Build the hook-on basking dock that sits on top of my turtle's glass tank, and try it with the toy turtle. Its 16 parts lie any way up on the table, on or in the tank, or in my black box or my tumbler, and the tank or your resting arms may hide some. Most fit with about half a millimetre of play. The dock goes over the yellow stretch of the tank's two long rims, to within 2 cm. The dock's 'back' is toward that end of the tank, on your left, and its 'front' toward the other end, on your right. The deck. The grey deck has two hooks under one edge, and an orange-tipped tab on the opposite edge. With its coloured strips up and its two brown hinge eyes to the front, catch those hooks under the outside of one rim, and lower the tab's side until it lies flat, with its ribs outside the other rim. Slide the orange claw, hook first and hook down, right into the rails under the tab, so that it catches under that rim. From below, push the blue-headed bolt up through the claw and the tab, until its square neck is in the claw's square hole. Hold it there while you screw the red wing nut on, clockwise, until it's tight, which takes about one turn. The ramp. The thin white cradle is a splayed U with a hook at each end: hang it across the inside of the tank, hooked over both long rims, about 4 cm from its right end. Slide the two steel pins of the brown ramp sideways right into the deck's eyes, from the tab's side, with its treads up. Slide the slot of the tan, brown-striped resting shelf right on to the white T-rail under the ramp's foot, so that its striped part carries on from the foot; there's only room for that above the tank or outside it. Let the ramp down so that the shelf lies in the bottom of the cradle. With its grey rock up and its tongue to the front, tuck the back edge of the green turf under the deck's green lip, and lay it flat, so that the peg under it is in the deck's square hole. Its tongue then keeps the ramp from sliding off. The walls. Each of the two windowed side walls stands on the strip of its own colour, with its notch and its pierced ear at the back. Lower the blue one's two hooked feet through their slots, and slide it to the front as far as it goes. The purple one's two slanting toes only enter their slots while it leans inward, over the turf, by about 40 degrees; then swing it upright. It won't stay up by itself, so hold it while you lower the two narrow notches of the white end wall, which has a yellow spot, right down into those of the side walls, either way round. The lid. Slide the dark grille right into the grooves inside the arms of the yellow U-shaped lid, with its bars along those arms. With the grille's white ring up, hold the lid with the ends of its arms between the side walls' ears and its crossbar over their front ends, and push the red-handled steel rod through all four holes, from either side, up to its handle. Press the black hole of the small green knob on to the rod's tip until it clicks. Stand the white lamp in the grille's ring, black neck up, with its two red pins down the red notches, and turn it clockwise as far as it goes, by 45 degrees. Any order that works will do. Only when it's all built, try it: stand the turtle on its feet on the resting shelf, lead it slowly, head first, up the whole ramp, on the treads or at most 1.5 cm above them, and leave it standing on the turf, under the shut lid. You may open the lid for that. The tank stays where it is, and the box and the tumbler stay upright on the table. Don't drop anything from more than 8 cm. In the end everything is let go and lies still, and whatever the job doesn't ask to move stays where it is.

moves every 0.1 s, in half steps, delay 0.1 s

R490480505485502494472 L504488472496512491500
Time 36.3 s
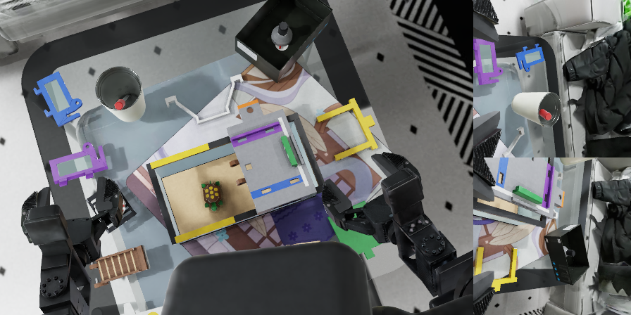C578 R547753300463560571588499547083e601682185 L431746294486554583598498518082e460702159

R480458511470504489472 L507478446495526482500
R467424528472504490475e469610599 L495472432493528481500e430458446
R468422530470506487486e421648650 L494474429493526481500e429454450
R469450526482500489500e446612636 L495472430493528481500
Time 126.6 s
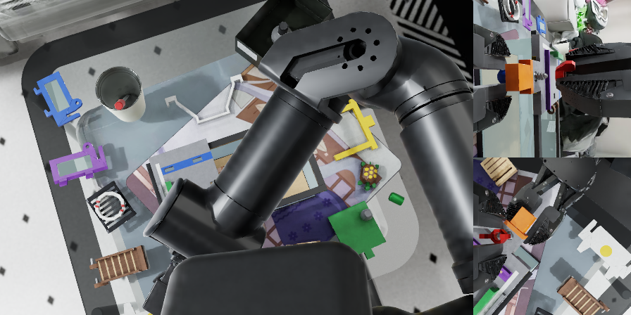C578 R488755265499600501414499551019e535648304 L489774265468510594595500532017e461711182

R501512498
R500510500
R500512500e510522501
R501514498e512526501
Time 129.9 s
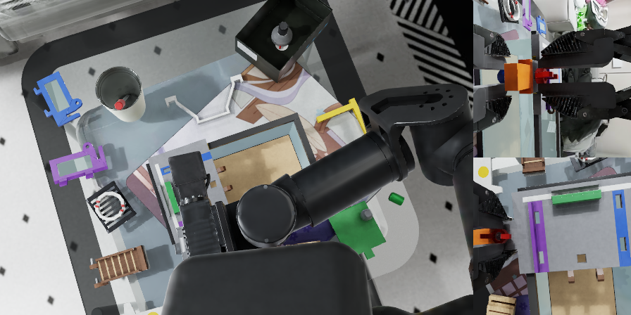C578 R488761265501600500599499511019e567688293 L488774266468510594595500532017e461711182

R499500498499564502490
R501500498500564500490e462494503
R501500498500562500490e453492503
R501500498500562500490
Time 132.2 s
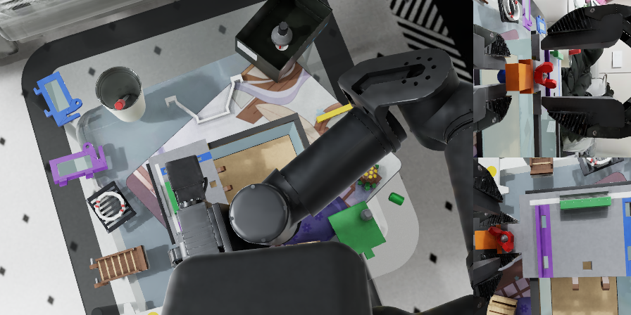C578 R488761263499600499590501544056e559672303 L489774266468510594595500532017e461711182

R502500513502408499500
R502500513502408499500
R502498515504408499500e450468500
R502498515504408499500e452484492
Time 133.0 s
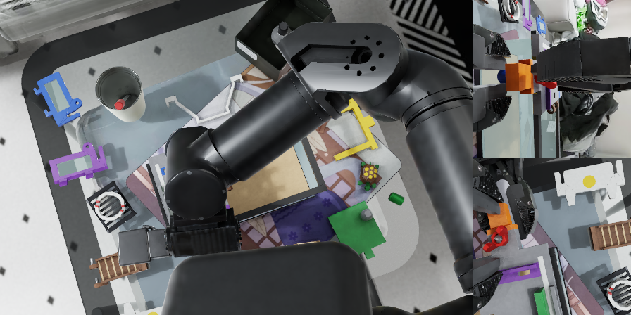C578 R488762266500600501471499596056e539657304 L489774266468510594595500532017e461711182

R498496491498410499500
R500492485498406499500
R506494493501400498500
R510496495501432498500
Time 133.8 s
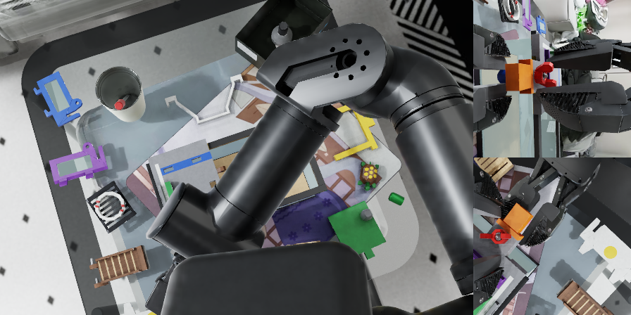C578 R488761265500600500414500552030e535652304 L489774266468510594595500532017e461711182

R498498499500498500470
R500500500500498500482
R500500500500500500482
R500500500500500500482
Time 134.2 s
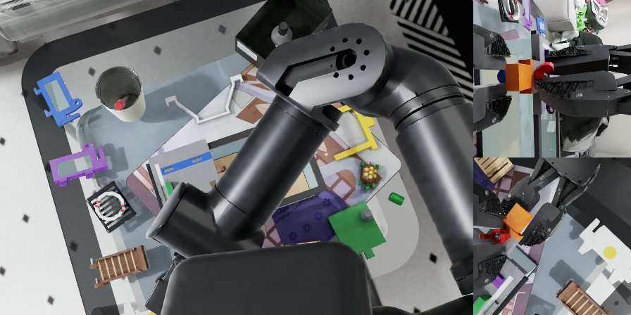C578 R488761265500600501414499551019e536653303 L489774266468510594595500532017e461711182

R500498500
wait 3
R501500498499516502490
R501502498499532502490
R499502498498538499490
R499502496498540499490
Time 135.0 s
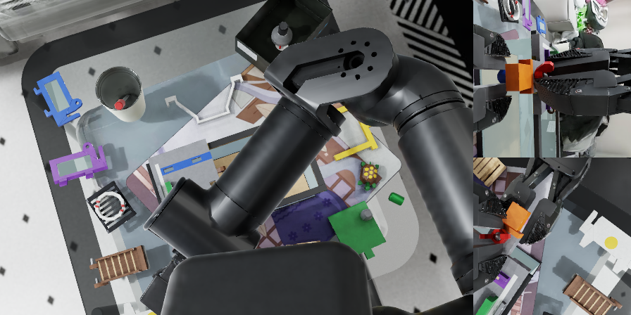C578 R488761265499600501424499565019e538660302 L489774266468510594595500532017e461711182

R499502498498540501490
R499502496498540501490e510538486
R499502498498540499490e503520490
R498502499498538499490
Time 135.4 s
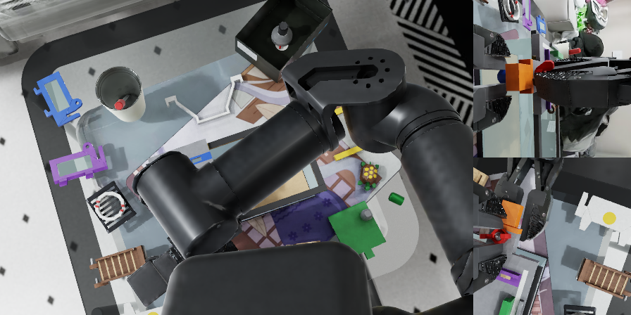C578 R488761265499600501446498584019e542671300 L489774265468510594595500532017e461711182

R499502498498538499490
R499502498498540499490
R499502498498540499490e506472516
R499502498498538499490e508468521
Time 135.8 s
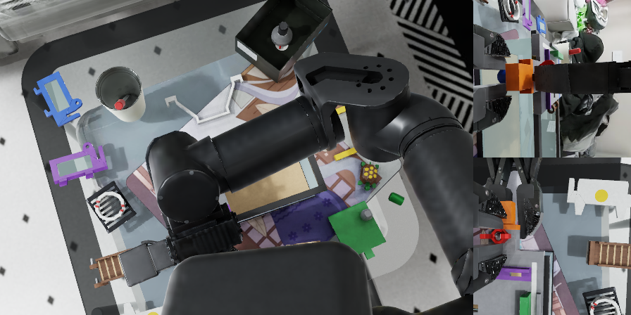C578 R488762265499600501472499596019e544673299 L488774265467510594595500533017e461711182

R502500501500536500490
R502502499500536500490
R501502498500538500490
R501502498500538500490
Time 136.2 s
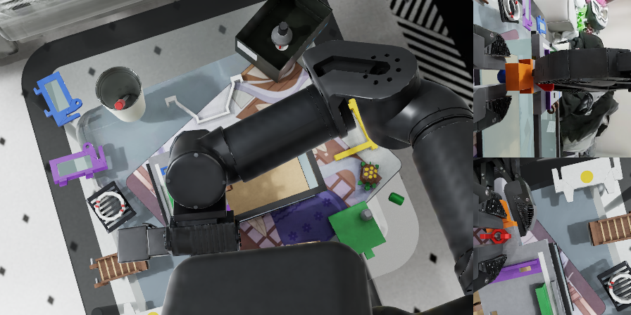C578 R488762265499600501499499600019e548671301 L489774266468510594595500532017e461711182

R501502496498536499490
R499502496498536501490
R499500496499538502490
R499500496500538500490
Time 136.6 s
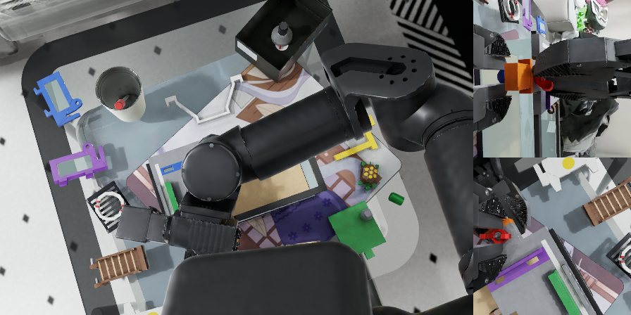C578 R488762265500600501526499596019e553675301 L489774266468510594595500532017e461711182

R499500496500538500490
R499500496499538502490
R499500496498534501490e520500504
R499500496498532499490e512492508
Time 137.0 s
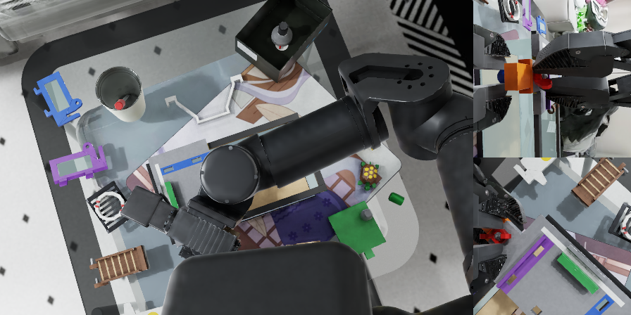C578 R488762265500600501552499586019e559678300 L488774265468510594595500532017e461711182

R501500498500526500490
R501500498500522500490
R501500498500522500490
R501500498499522502490e505490506
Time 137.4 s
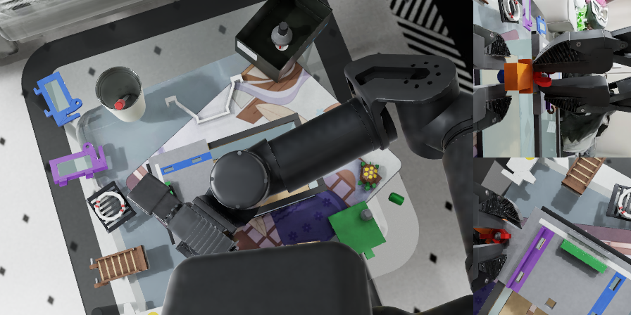C578 R488762265500600501566499575019e561678301 L488774266468510594595500532017e461711182

R499500498499522502490e501484511
R501500498500522500490
R501500498500522500490
R499500498500522500490
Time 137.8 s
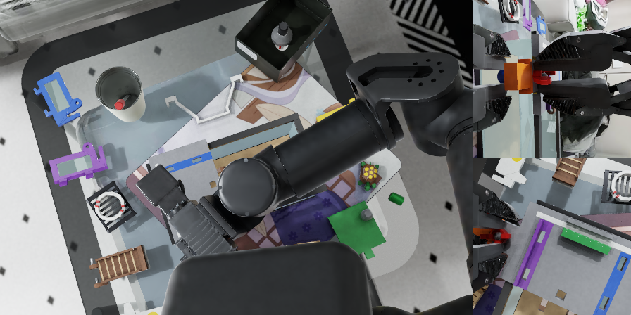C578 R488762264500600501578499563019e562677301 L488774265468510594595500532017e461711182

R499500498500522500490e498492506
R499500498499524502490e497486510
R501500498499522502490
R501500498500522500490
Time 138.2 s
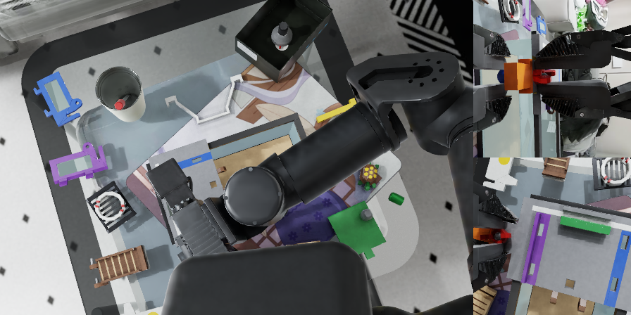C578 R488762264500600501587499549019e563677301 L488774265468510594595500532017e461711182

R501500498500512500490
Re494492505
Re494490507
hold
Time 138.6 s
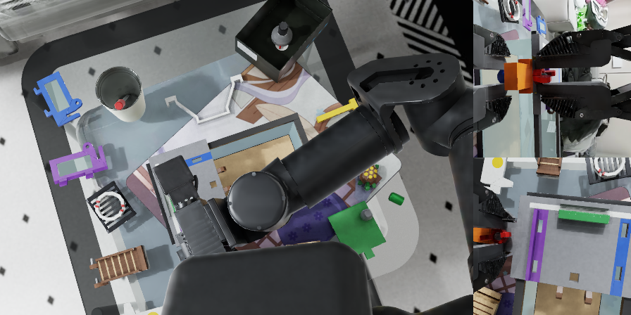C578 R488762264500600501590499544019e563677301 L488774265468510594595500532017e461711182

hold
hold
R501500498500500500515 L500500500500500500515
R501500498498500499515 L500500500500500500515
R499500498498500499513 L498502499500500500513
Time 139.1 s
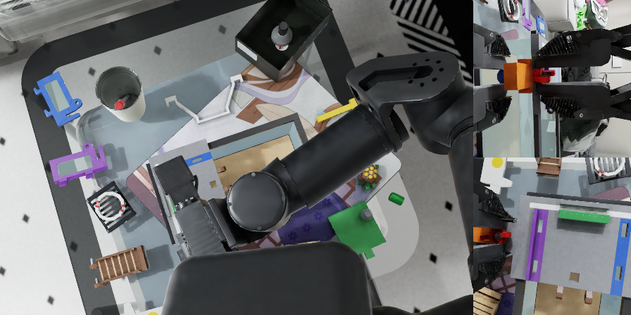C578 R488762264500600500590500544027e563677301 L489773266468510594595500532026e461711182

R498500501500500500506 L493506496498498499506
L495506496
L497506497
L495506496
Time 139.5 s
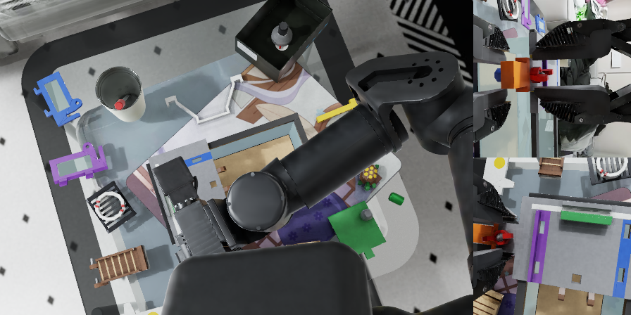C578 R488762264500600500590500545033e563677301 L489773266468510594595499532031e461711182

L495506496
L495506496
L495506496
L495506496
L495506496
L495504496
L497504497
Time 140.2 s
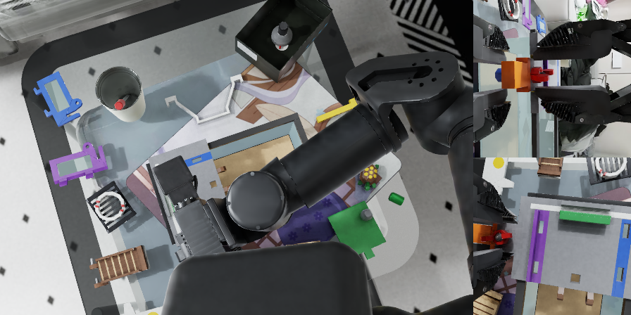C578 R488762264500600500590500544033e563676301 L489774266468510594595499532031e461711182

L497502497
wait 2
R502488501 L500500494499516502500
R502476501 L501500488499530502500
R501454498 L494502477499534502500
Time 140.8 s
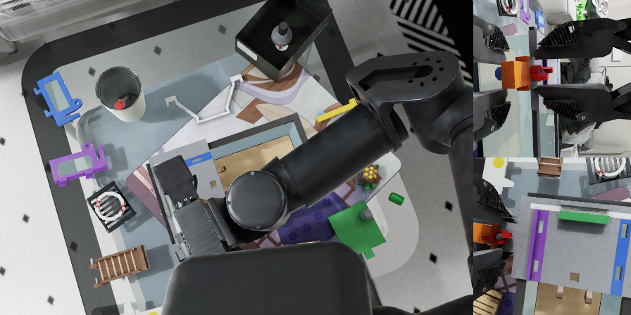C578 R488760264500600501590499545033e563675302 L489774265478510597598500522031e456710180

R499438498e491452524 L498498479500536500500
R500456529502508501492e498444529 L493496475500530500500
R504484564508512502492 L489496472500524500500
R512500574506516500493 L494496471501524498500
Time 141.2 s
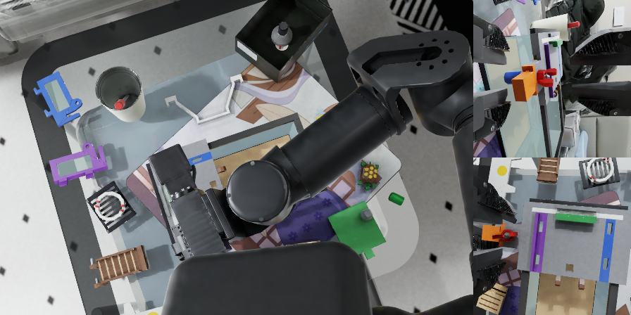C578 R488752270500600502592499540028e563668306 L489773259501510599600500499031e444708177

R508502544502510499500 L492498483500514500500
R504500545504510499500e500464515 L491498481500512500500
R506500558504514499500e504458516 L495494474500520500500
R510498580508518500500 L487498465499524502500
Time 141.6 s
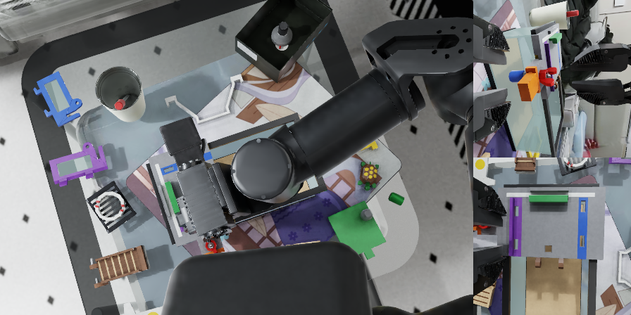C578 R489752281501600505595498532025e566663308 L488773254514511599599500486031e437705176

R509500548504512499500 L491498481500514500500
R506500543502510499500 L488472499499512504500
R504500557504512499500e504474507 L482444505496520507500
R507500575506518500500e508470509 L469432506495522509500
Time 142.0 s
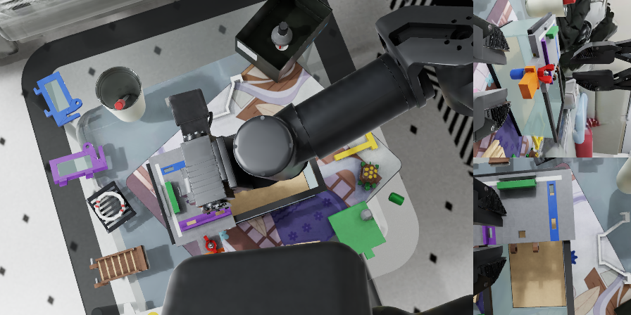C578 R490752292501600508597497524025e568660309 L485767252526513596596502473031e426699174

R507500548504512499500 L482454505498514506500e442452485
R509502548504510499500 L486454504498514506500e450450487
R508502559504514499500 L478442504496518507500
R512502574504518499500 L466430509495520509500
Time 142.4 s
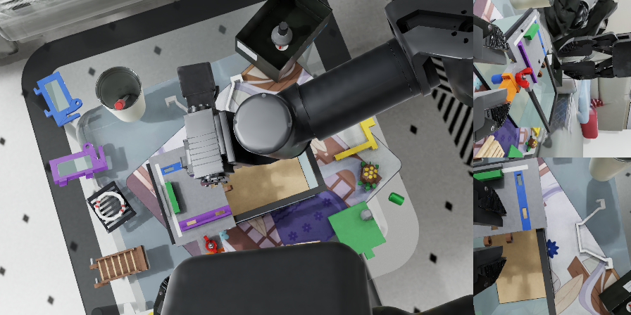C578 R492752304503599512599495515025e569656310 L482757253538517591592506461031e411687172

R505500545502510501500 L481454509498512506500
R505510545504512501500 L483454508498514506500
R505520554506516502500 L481444507496520507500
R508528567506518500500 L470432510497522510500
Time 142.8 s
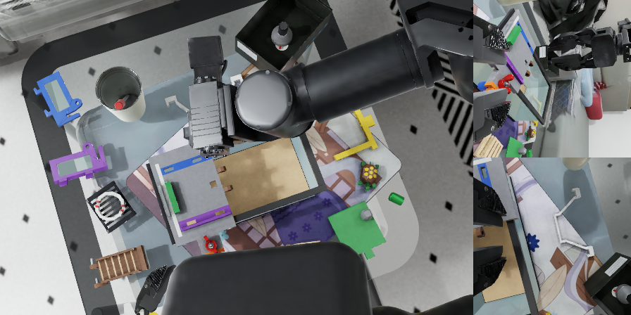C578 R493754315503599515600496505025e570656310 L478746254548522585586508449031e400673174

R507520540502510499500 L481454509498514508500
R507530533502510501500 L481454509498514508500
R506546537504514501500 L479442506498520508500
R511556547506518500500 L469430512499522510500
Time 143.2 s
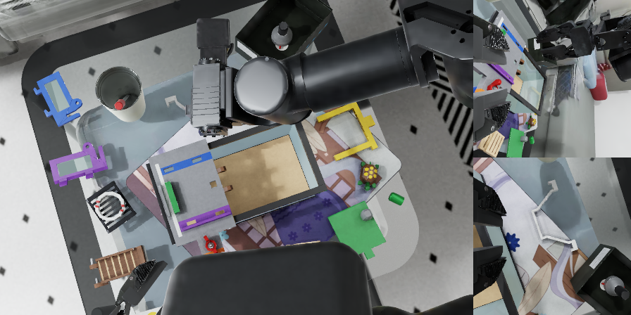C578 R493760324504598517600497496025e568659309 L474735254558527577578511438031e392658175

R507536527504512499500 L481456509498512508500
R507538527504512501500 L482456511498512508500
R504550537506514502500 L482446511496522507500
R512562543506516500500 L472432519499524510500
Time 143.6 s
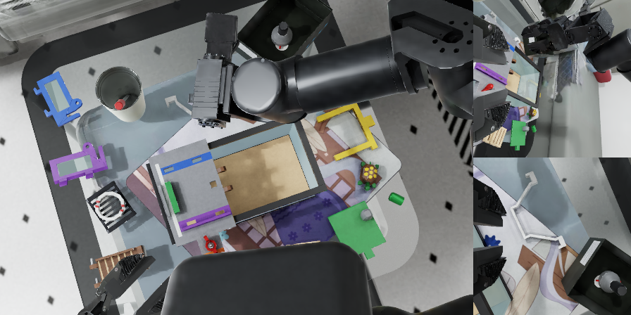C578 R494768332505598521599498486025e566663308 L471725255566532567568512428031e389643177

R508538523502510501500 L481458515502512507500
R509538526502510501500 L486470525501512504500
R504550537504514501500 L488468534496522505500
R509562540506518500500 L482460547500524508500
